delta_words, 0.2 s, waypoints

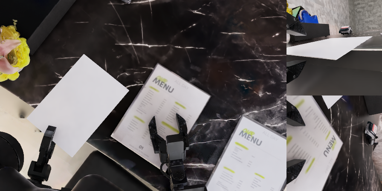R 74 1154 177, -10 53 84, 99 0 12, 70. L -301 1162 133, 20 19 96, -13 98 -17, 54. Camera 1172, 0 98 21, 100 0 0

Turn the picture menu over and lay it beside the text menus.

R left 1 down 5 near 3 tipnear 1 open 1 L right 0 tipaway 0 close 42
